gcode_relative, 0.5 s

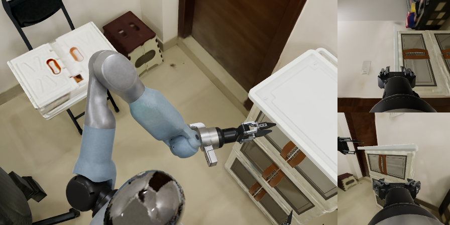R 419 -339 723, 93 24 -28, 25 -97 -1, 104. L 535 -76 869, 78 -63 0, 0 0 -100, 50. Camera -39 -117 1831, 36 31 -88, 65 -76 0

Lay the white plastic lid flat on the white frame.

T2 G91 G1 X-22.8 Y17.7 Z0.6 A0.0 B0.0 C0.0 S50.3
